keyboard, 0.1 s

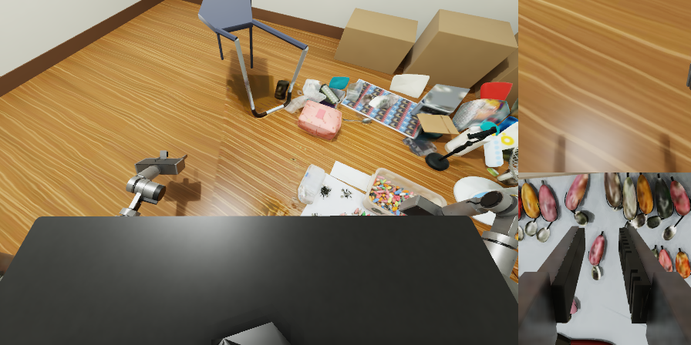R 581 717 136, 1 100 0, 79 -1 -62, 18. L -395 718 455, -1 65 76, 100 1 0, 92. Base. Camera 833, 1 89 46, 100 -1 0

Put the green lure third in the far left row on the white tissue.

R> a23 f14 q2
